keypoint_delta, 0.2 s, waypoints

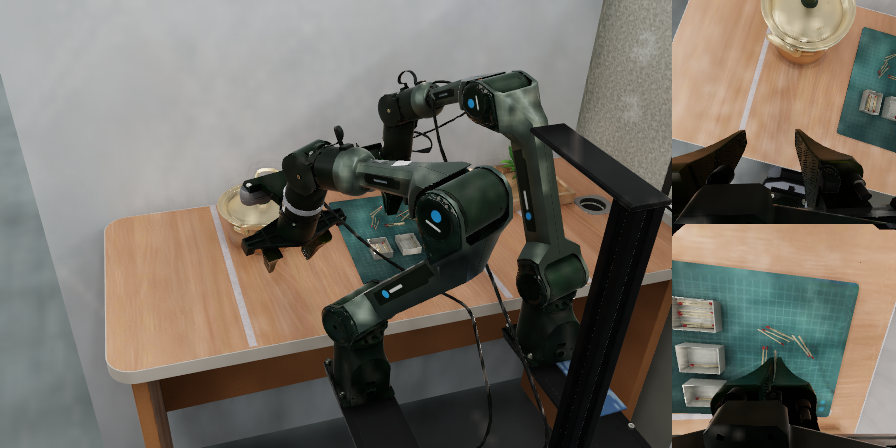R 111 702 1147, -2 100 3, -31 -3 95, 1. L -75 622 869, -20 92 33, 85 0 52, 60. Camera 734, 0 54 84, 100 0 0

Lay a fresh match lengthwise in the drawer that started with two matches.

R507488494492500511500499503 L500499500504501502496500497
